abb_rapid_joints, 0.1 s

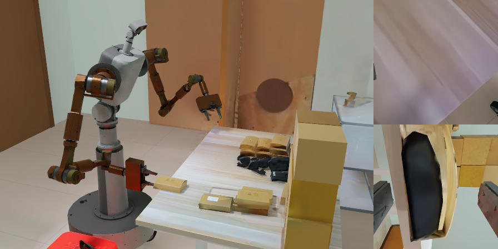R joints 105 -72 -147 -102 -85 82 14, 404 -334 23, 99 -15 -4, 4 -1 100, 52. L joints 55 80 -91 -124 -32 96 12, 586 365 123, 43 -44 -79, -72 -70 0, 84. Base. Camera 921 -1854 892, -21 91 -34, 97 23 0
T_ROB_R: MoveAbsJ [104.7,-72.5,-146.6,-101.7,-85.4,82.4,14.0], vmax, fine, tool0;
T_ROB_R: g_MoveTo 52.2;
T_ROB_L: MoveAbsJ [54.7,79.7,-90.9,-123.7,-32.4,95.6,12.3], vmax, fine, tool0;
T_ROB_L: g_MoveTo 83.7;
Set_base [0.0,0.0,0.0];

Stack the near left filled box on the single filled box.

T_ROB_R: MoveAbsJ [103.9,-72.9,-145.0,-101.3,-85.7,80.8,14.2], vmax, fine, tool0;
T_ROB_R: g_MoveTo 52.7;
